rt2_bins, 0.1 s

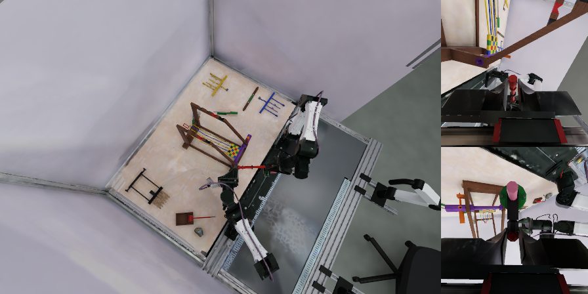R 25 -10 223, 42 44 -80, -51 84 19, 25. L 167 87 208, 51 -84 -19, 22 -9 97, 20. Camera 128 300 1298, 15 -24 -96, -84 -54 1

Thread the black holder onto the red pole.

0 129 128 128 128 128 127 255 128 128 128 128 128 128 255
